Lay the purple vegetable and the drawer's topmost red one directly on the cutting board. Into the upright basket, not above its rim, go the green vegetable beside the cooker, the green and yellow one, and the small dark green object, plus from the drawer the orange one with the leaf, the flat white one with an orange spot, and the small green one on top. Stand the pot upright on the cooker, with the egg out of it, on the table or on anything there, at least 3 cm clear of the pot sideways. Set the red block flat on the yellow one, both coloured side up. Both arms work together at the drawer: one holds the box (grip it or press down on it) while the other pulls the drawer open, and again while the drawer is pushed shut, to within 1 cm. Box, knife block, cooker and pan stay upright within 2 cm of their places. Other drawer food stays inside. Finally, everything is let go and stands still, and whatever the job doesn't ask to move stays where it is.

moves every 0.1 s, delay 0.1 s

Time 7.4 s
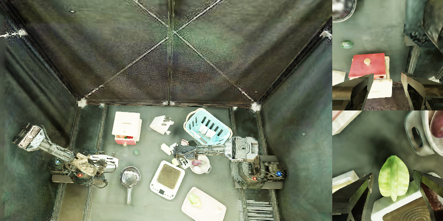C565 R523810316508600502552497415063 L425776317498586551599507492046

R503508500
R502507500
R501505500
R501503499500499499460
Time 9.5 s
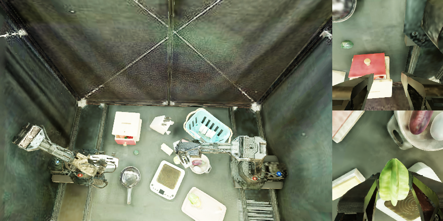C565 R526795316506600496535494407040 L425776317498586551599507492046

R520453513495523505490
R528460515495523505490
R532465516494523504490
R534472517494522503490
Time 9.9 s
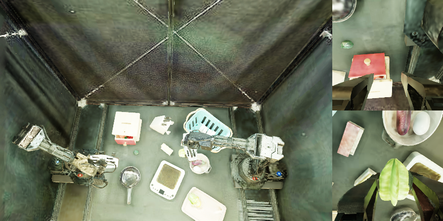C565 R535781321499599489509489401040 L425776317498586551599507492046

R535477517494521502490
R526484512496515502490
R526489512495515502490
R530492513494517502490
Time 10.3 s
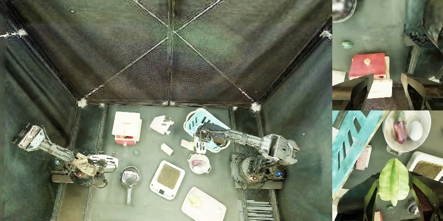C565 R545775325494598484490483402040 L425776317498586551599507492046

R527494513495515501490
R528497514495516501490
R531501513494517500490
R527501513495515500490
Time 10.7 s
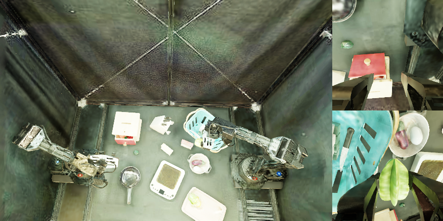C565 R556774330489597479472477407040 L425776317498586551599507492046

R527506513494515500490
R529511512493516500490
R525510511494514500490
R522517509493515500490
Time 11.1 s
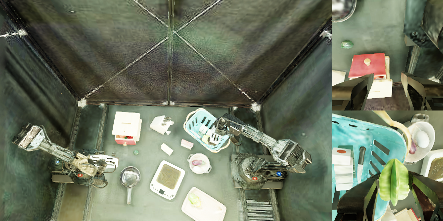C565 R566777335485596475455471416040 L425776317498586551599507492046

R520524507492516500490
R517522506493513500490
R510524503494512500490
R504525500494511499490
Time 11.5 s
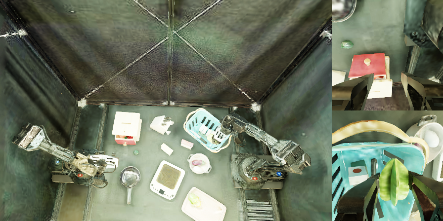C565 R572784336481594471443465426040 L425776317498586551599507492046

R502525500494511499490
R502519500495509499490
R501515500496506499490
R499513500498503499490
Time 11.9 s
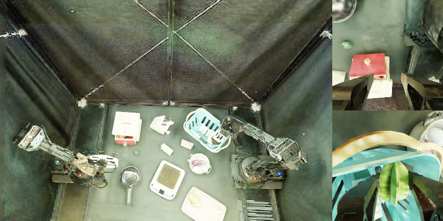C565 R573791336479593469436463433040 L425776317498586551599507492046

R499513499
R499512498
R499511497
R498510497
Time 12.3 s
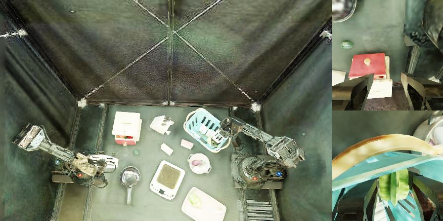C565 R573795336478593470434463434040 L425776317498586551599507492046

R497510497
R497508497
R498505496
R499503497
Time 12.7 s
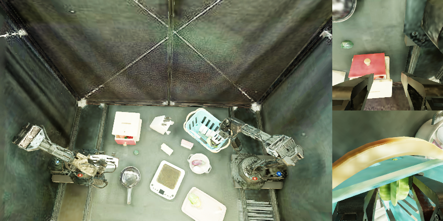C565 R572797336478593470434463434040 L425776317498586551599507492046

R499502497
R499502498
R499502498
R499502498
R499501498499500500514
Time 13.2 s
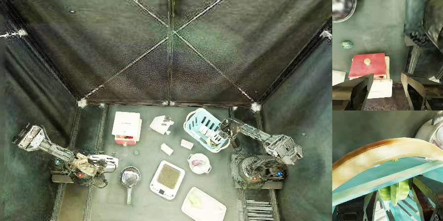C565 R572797336479592469434463435040 L425776317498586551599507492046

R500500499499500500511
R500500500499500500509
hold
hold
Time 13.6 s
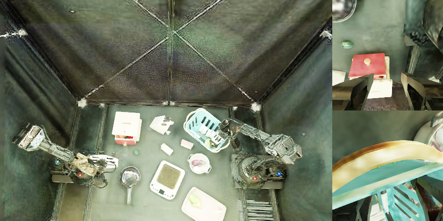C565 R572798335479592467435462435050 L425776317498586551599507492046

R499499502
R499499502
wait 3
R501487503
R502474505
R503470505503494502500
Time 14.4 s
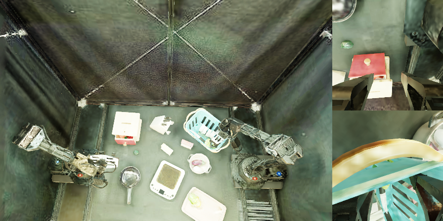C565 R572794335479592466435461434050 L425776317498586551599507492046

R503472504505487503500
R501473502506482504500
R500473499506480504500
R497474496506480505500
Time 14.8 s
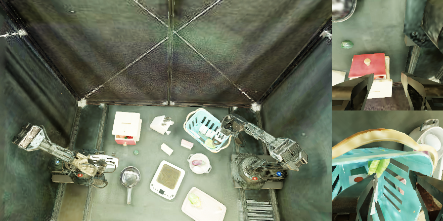C565 R573785336481593468450462422050 L425776317498586551599507492046

R495475492506479505500
R493477488506478504500
R493479486506478504500
R491482483506478504500
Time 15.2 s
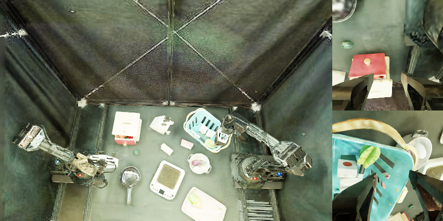C565 R572778332484594468475465410050 L425776317498586551599507492046

R491484482505478504500
R490487480505478504500
R489488480505479505500
R488491479505478505500
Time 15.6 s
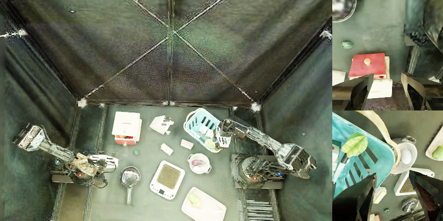C565 R568773325488594469501469405050 L425776317498586551599507492046

R488492479505478504500
R488494479505478504500
R488495478505478504500
R488496479505478505512
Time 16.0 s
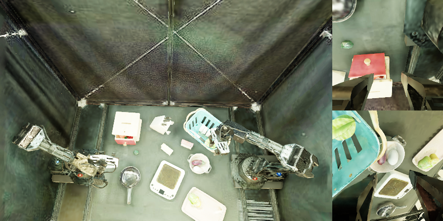C565 R565772317492595471528474408050 L425776317498586551599507492046

R488498478504478505512
R488499479504478505506
R487499479504478504500
R487501479503478504500
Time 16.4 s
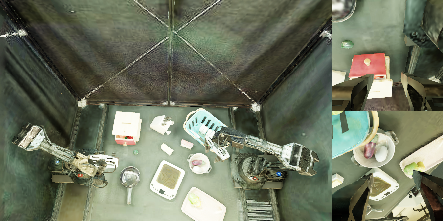C565 R561771310495596472553479418062 L425776317498586551599507492046

R487502478503478504500
R487503478503478504500
R486503478503478504500
R487504479502478504500
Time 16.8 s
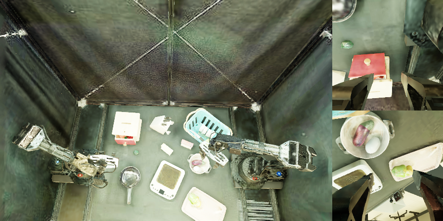C565 R557773302498596474574484435062 L425776317498586551599507492046

R487504479502478504500
R487505479502478504500
R487505478502478504500
R487506478502477504500
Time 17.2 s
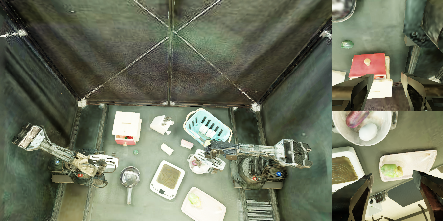C565 R554775294501597475589487457062 L425776317498586551599507492046

R487506478502477504500
R488507478501478504500
R487506478501478504500
R488508478501478504500
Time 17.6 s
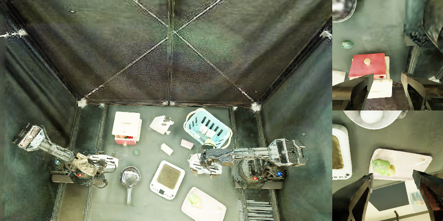C565 R550778287505597476598491482062 L425776317498586551599507492046

R488508478501478504500
R488508479501477504500
R488508479500477504500
R488509479500478504500
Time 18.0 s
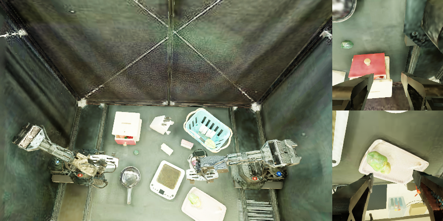C565 R546781279508597478599494510062 L425776317498586551599507492046

R488509479500478505500
R488510478499478505500
R488511478499478505500
R489512479499478504500
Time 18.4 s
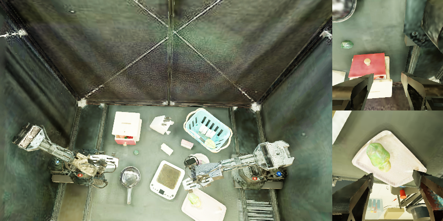C565 R543786272511597479593497536062 L425776317498586551599507492046

R490512479499478504500
R493507486499485503500
R494507488499487503500
R495507490499487503500
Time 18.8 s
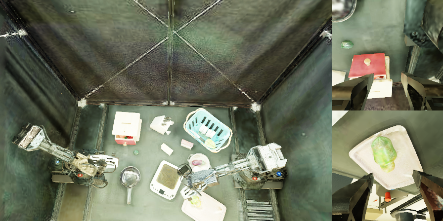C565 R541790267514597480584499555062 L425776317498586551599507492046

R495508489499487503500
R496504491499490503500
R497504493499493503500
R497503494499494503500
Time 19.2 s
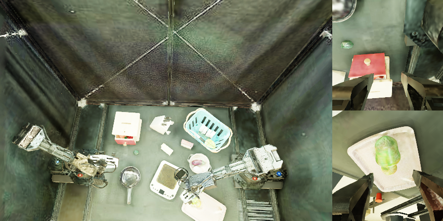C565 R541794265515597481576501565062 L425776317498586551599507492046

R497504495499494503500
R498505494500494503500
R499506495500494502500
R500505495500495502500
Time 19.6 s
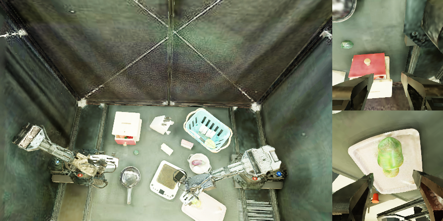C565 R540796264515597481572502569062 L425776317498586551599507492046

R500502496500497502500
R500499497
R500499498
R500498498
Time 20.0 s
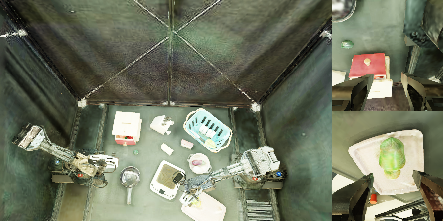C565 R540797263515597481571503570062 L425776317498586551599507492046

hold
R500498499
hold
hold
hold
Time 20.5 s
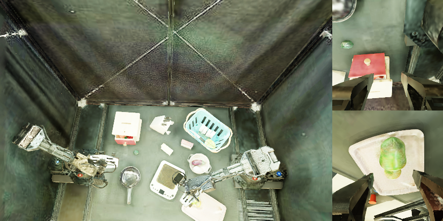C565 R540797263514597481571503571062 L425776317498586551599507492046

hold
hold
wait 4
R501509499500499500500
R502518499500498500500
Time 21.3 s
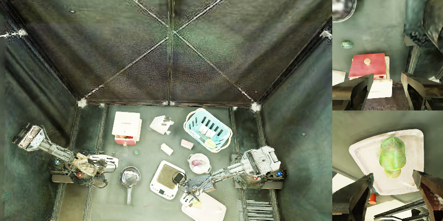C565 R540797263514597481570504571062 L425776317498586551599507492046

R503523497
R504525497
R505522496
R504515497
